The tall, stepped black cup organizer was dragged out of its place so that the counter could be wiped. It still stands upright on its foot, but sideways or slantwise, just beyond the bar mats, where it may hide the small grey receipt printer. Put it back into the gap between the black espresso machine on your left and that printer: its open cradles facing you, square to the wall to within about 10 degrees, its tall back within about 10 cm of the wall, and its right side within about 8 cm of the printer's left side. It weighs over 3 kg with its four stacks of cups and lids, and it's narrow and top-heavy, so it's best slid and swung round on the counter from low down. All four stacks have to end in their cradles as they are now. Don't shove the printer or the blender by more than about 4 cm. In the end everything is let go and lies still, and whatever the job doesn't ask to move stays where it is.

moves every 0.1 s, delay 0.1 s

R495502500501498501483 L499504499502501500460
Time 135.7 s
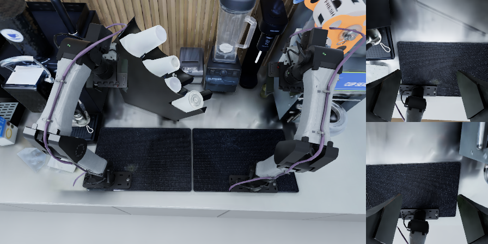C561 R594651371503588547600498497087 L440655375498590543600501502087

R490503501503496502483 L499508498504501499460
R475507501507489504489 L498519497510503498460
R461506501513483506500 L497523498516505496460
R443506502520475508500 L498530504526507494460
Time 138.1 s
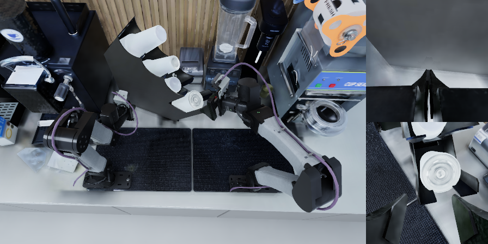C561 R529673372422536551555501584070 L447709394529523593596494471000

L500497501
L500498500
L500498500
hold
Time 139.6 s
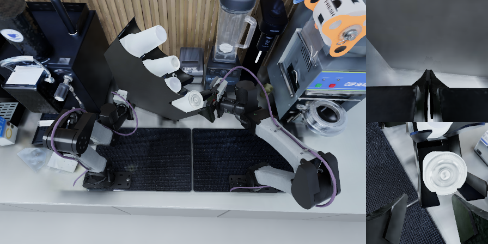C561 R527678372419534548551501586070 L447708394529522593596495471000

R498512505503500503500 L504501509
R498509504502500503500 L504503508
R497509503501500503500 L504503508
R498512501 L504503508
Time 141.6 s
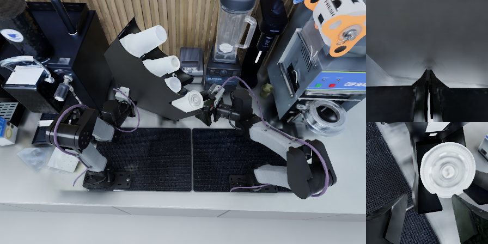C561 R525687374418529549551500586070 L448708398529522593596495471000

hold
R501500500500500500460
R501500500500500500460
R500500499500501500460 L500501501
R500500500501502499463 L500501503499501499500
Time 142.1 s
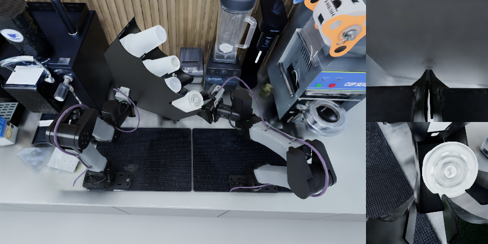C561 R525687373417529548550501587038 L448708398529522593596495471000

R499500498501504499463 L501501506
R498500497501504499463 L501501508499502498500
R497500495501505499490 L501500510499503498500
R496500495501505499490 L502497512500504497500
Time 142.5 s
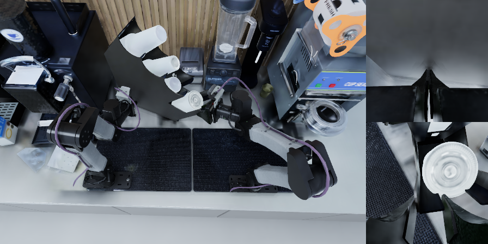C561 R524687373417528549551501586038 L448709399529524593596495471000

R495500494501506499490 L502495514501504497500
R495500494501505499490 L503494515501505497500
R494500493501505499490 L504493516502505496500
R494500492501505499490 L504492517502505496500
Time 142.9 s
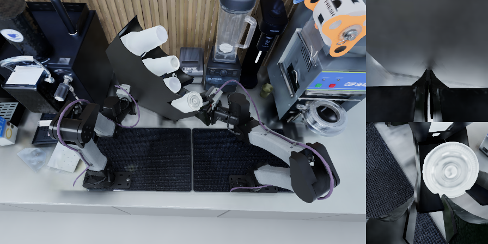C561 R522687371420528553556502583037 L448711403531526591595493469000

R493500491501505498490 L505491518502505496500
R492500491501505498490 L506490519503506495500
R491500490501504498490 L506490520503506495500
R490500489501504498490 L507489521503507495500
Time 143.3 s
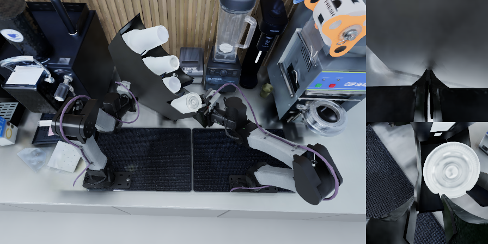C561 R520687369423528557560502580036 L448711407533526591594492468000

R489500488501504498490 L508489522502507494500
R488500487501504498490 L510489522502508494500
R485499486501504499490 L511488523502509494500
R483498486501504500490 L513488522502510493500
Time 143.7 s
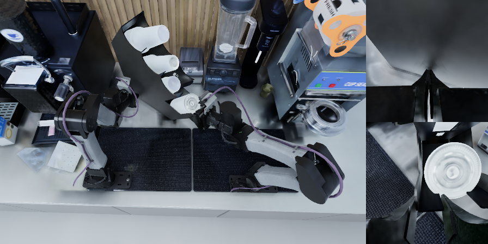C561 R517687367427529562565500576036 L449711413537527589593490465000

R480496486502504501490 L515489522502511493500
R477494487502504502490 L516489522502512492500
R473491488502504503490 L517490521501512492500
R470488489502505504490 L517490520500513492500
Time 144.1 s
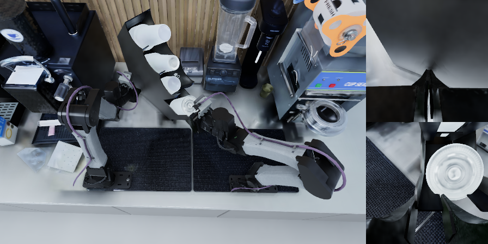C561 R513687364433528569571499570035 L451711420543526586590487459000

R465485489502504505490 L518491519500513492500
R461483490502504506490 L518492519499513492500
R459481491501504507490 L519492517499514492500
R456480491501503509490 L520493514498514492500
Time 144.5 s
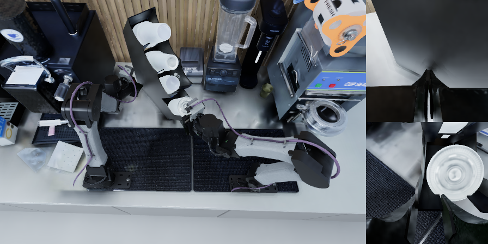C561 R507687362442526577579497561035 L452710428550525583587484453000

R455479490501502510490 L519494512498514493500
R454479491500502510490 L519494510498514493500
R453478490500501511490 L519495508498514493500
R452478490499501511490 L519495507498513493500
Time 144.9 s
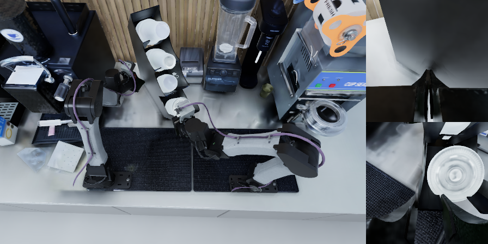C561 R498687362452525584586496551035 L455710435556525579582480447000

R452479490499500511490 L519495506498513493500
R450479490499500512490 L518495505497513493500
R449480490498499512490 L518496505497514493500
R447481490498499512490 L518496504497514493500
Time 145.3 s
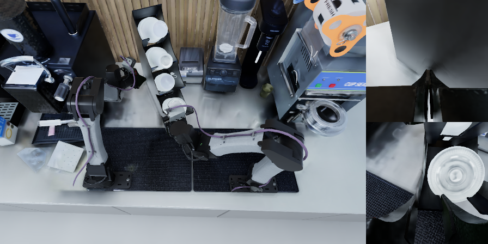C561 R492687362460524588590495543035 L456710439560525576580477444000

R445482490497499512490 L518496504497514493500
R444483490497499511490 L519496503497514493500
R443484489496499512490 L519497502496513493500
R444485489496499512490 L519497500496513493500
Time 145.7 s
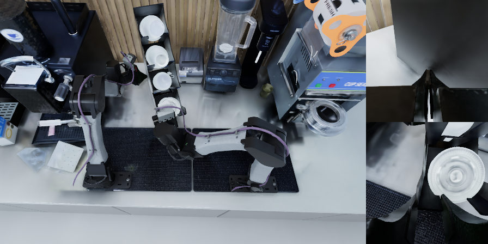C561 R483687364471524593595493532035 L457710444566524571575474440000

R445486489496499512490 L519497498496514493500
R445487488496498512490 L519497497496514493500
R447489488495498511490 L519498496496514493500
R448491488495498511490 L519498495496514494500
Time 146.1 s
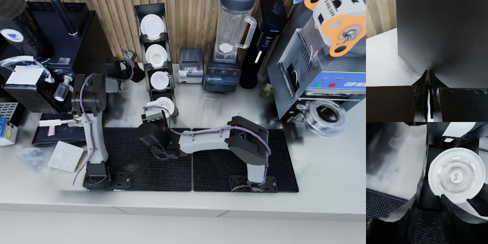C561 R476687365479523595597492524035 L458710446569524568573472437000

R450492488495498510490 L519498493496514494500
R452494487495498509490 L519498492496514494500
R455495487495497509490 L519499491496514494500
R457496486495497509490 L519499490497514494500
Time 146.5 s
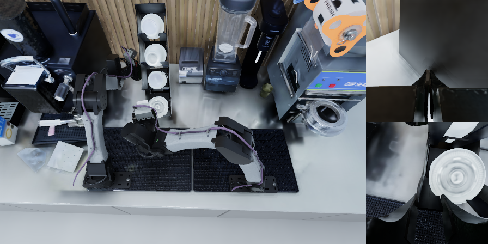C561 R468687366487523596598491515035 L458710449572524565569469435000

R461496486495496510490 L519499488497513494500
R464497485495495510490 L519499487497512495500
R476497487495494510490 L516500486497512495500
R484497489495493509490 L513500486497511495500
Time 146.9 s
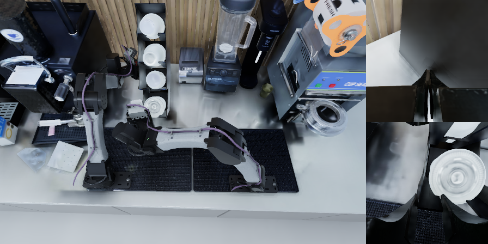C561 R465687366491524597599490512035 L459709450573524564568468434000

R488497490495493509490 L511500486497511494500
R492498491495493508490 L510500486497510495500
R494498492495493508490 L509500487497510495500
R496498494495493507490 L508501488497509495500
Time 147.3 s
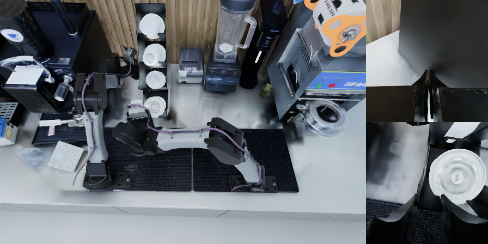C561 R465687366489524597599490513035 L459709449575524562566468433000

R498498495495494507490 L507501488497508495500
R499499496495494506490 L505501489497508495500
R500499497495495506490 L504501490497507496500
R499499497495495506490 L504501490497507496500
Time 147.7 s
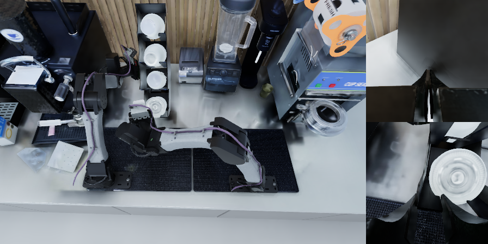C561 R466687366488524596598491515035 L459709448576523561565467432000

R497498496495496506490 L504501491497506496500
R496498496495496505490 L503501492497506496500
R495498496495496505490 L503501492497506496500
R495498496495496505490 L503501492497506496500
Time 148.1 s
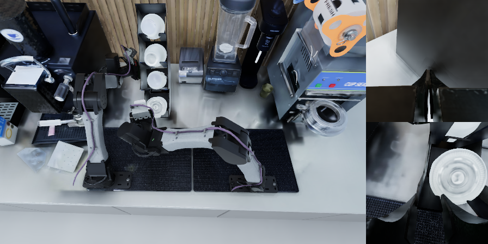C561 R467687366487524596598491516035 L459709448577523560564467431000

R495498496495496505490 L504502492497505497500
R495498496496497505490 L504502493497504497500
R496498497496497505490 L503503495497503498500
R496499497498498505490 L503504496498502499500
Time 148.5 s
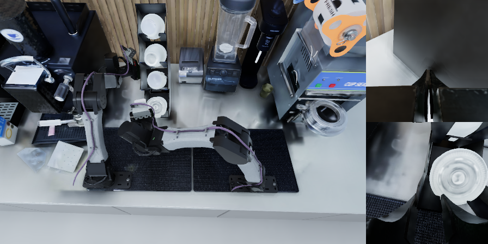C561 R467687366485527595598492518035 L459708447579522557561465429000

R496498498498499505490 L503504497
R495498498499500505490 L502503497
R495498499499500505490 L502503498
R495498500499500505490 L502503498
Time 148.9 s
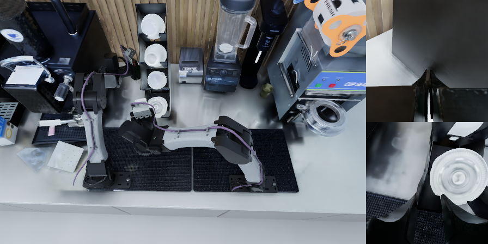C561 R467687366484528595598492519035 L459708447580521557560465428000

R495498499499500505490 L502503498
R496498499500500504490 L502503498
R496498500500500503490 L502503498
R496498500 L502503498
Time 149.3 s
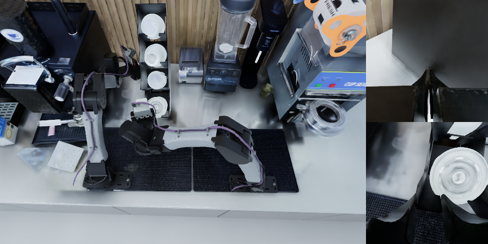C561 R467687365484528595598494518036 L459708447580521556560464428000

R496498500 L502503498
R496498500 L502503498
R496498500 L502503498
R496498500 L501503498
R496498500 L501503498
R496498500 L501503498
R496498500 L501503498
R496498500 L501503499
R496498500 L501502499
R496498500 L501502499
R496498500 L501502499
R497498500 L501502499
R497498500
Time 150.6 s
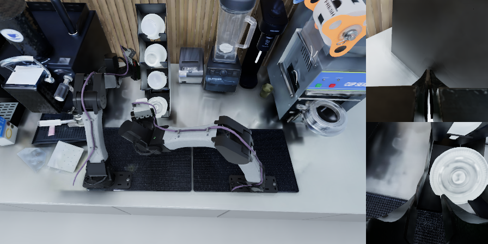C561 R467687365484528595598494518036 L459709446580522556560464429000

R497498500
R497498500
R503499498500499502535
R509500495500499502535
R511499491501499499530 L500499499502500502500
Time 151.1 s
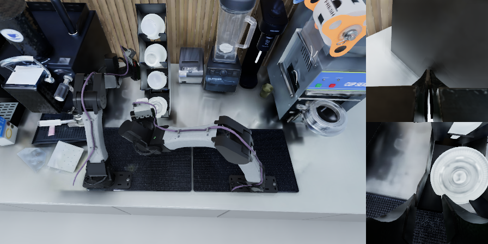C561 R463687365479529594598508519069 L459709446580522556560463429000

R525501490503501488500 L499499497504500503500
R528498479504501483500 L494497491509499509500
R530495468504500481500 L490490487516498514500
R537489456503498479500 L483474478521493520500
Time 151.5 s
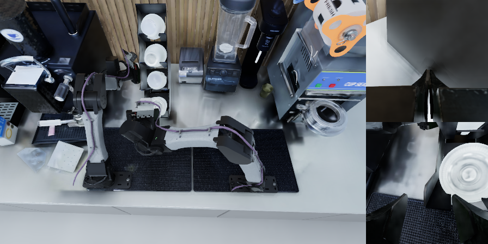C561 R463686363478528593597516518071 L460715442579526555561463430000

R544484452502497476500 L475452476526489525500
R557485468502498471500 L471437481526485524500
R568491489503500466500 L466434488523482521500
R568500505505501464500 L465449498517482516500
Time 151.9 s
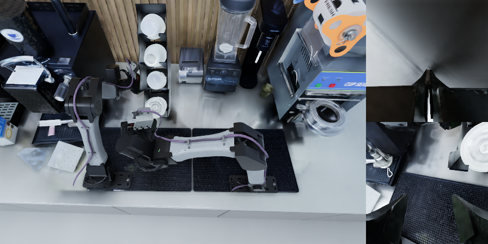C561 R460676344463532587591528529070 L460712426573535559567480429000

R564506510507501463500 L466465502511483513500
R558513513509502464500 L470475509509486510500
R555518516510504464500 L474479511508489507500
R554520518512505464500 L477476514510491506500
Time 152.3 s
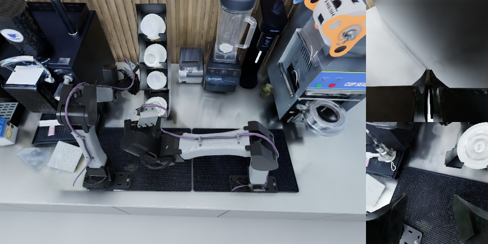C561 R464671341459537583590530532070 L457707422565539565574488434000

R553519519512505465500 L478472515511491505500
R553517519513505465500 L478471515511492505500
R553517519513506465500 L479471515511492505500
R550515518513505467500 L482472514510493504500
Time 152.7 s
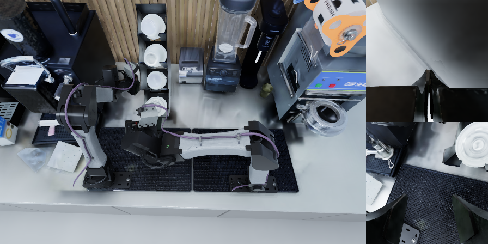C561 R465673342460539583591527532070 L456707423563539567575490435000

R543510515513504470500 L486479511508495503500
R536505513512504474500 L489489509505496502500
R528501511511503479500 L492495507503498501500
R522500509509502483500 L496496505
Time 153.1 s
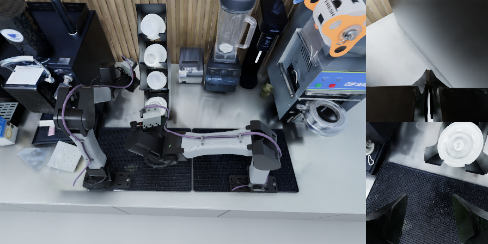C561 R473676344468540586595510530070 L452702425558537572579497438000

R516499507507502487500 L499496504
R511499505505501491500 L501496504
R506500503503501495500 L501496503
R502500501 L501496503
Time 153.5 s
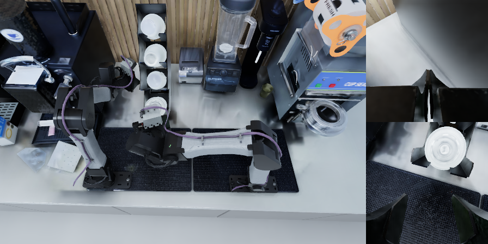C561 R477676346473538589596498529070 L452701425558537573579498439000

L501497503
L501498502
R498501499
R498501499 L501502499
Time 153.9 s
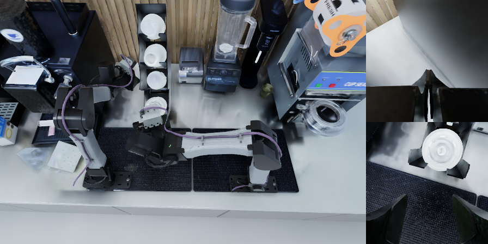C561 R477676346474537589596497529070 L452700426558536573579499439000

R498501499 L501503499
R498501499 L501503499
R498501499 L501503499
R498501499 L501503499
R498501499 L501502499
R498501499 L501502499
L501502499
L501502499
L500502499
L500502499
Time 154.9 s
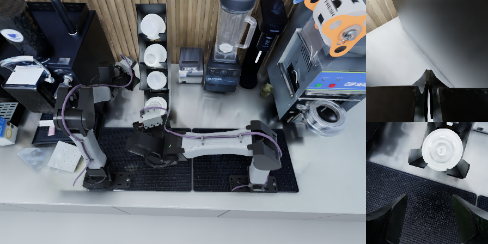C561 R477676346474537589596497529070 L452700426558535573579499438000

L500503499
L500502499
L500502499
L500502500
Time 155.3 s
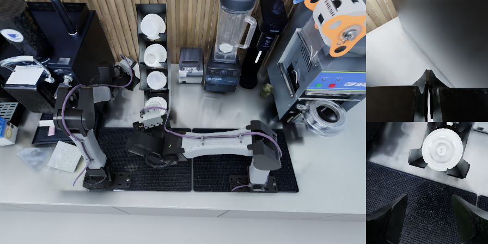C561 R477676346474537589596497529070 L452700426558535573578499438000

L500502500
L500502499
L500502500
